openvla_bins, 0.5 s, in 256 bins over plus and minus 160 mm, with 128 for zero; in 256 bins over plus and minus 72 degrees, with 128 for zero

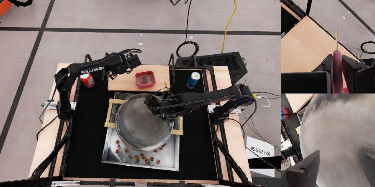R 59 79 861, -50 8 86, 73 57 37, 50. L -109 -168 1001, -7 -26 96, 76 -64 -12, 9. Camera 1026, -1 -41 -91

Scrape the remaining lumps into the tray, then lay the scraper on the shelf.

128 128 128 128 128 128 160 121 117 135 129 126 121 0
